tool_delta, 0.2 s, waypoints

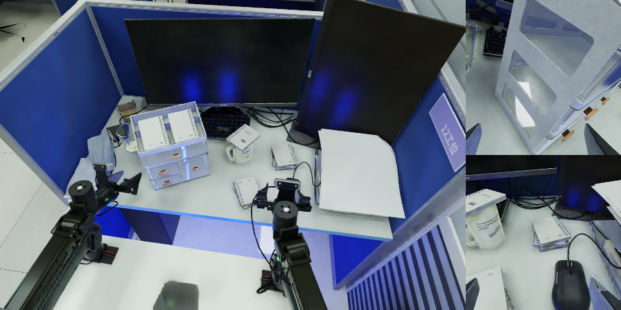R 155 775 480, 11 25 96, 99 5 -13, 89. L -358 799 552, 45 21 87, 86 -37 -36, 89. Camera 929, 0 78 62, 100 0 0

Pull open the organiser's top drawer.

R519446498504495496500 L504491499506502500500
